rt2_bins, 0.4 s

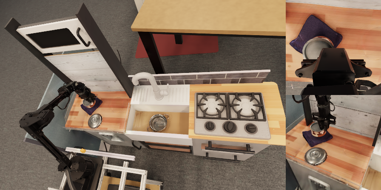R 342 85 173, 1 0 -100, 14 -99 0, 8. Camera 35 -498 875, 43 35 -84, 21 -94 -28

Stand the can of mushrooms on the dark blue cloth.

0 131 137 121 128 128 128 255
